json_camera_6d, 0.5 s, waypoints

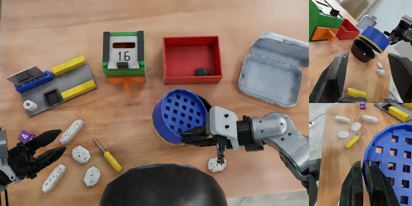R 66 73 549, -90 14 41, 6 -90 44, 5. L -198 80 543, 86 -50 13, 42 52 -75, 50. Camera 689, 0 -25 -97
{"right": {"position": [0.066, 0.073, 0.549], "rotation": [-0.424, -0.423, -0.801, 0.062, -0.896, 0.440], "gripper": 0.005}, "left": {"position": [-0.198, 0.080, 0.543], "rotation": [-0.306, -0.693, -0.653, 0.418, 0.518, -0.746], "gripper": 0.050}}

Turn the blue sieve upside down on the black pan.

{"right": {"position": [0.078, 0.070, 0.560], "rotation": [-0.565, -0.295, -0.770, 0.025, -0.939, 0.342], "gripper": 0.000}, "left": {"position": [-0.218, 0.083, 0.527], "rotation": [-0.213, -0.659, -0.722, 0.507, 0.557, -0.658], "gripper": 0.050}}
